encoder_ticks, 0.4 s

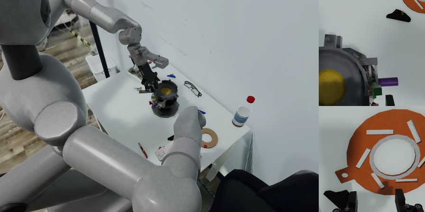R joints 97 69 -125 -102 -35 -42 47, 358 -339 58, 4 2 -100, 11 99 2, 43. L joints -108 26 115 -99 -95 42 -9, 409 -46 209, 13 -45 -88, -96 -27 -1, 18. Camera 21 -565 878, 39 49 -78, 78 -63 0
3156,2829,624,889,1646,1576,2577,43,819,2342,3353,917,963,2528,1945,18

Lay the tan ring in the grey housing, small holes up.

3135,2765,652,967,1418,1457,2364,44,819,2342,3353,917,963,2528,1945,17
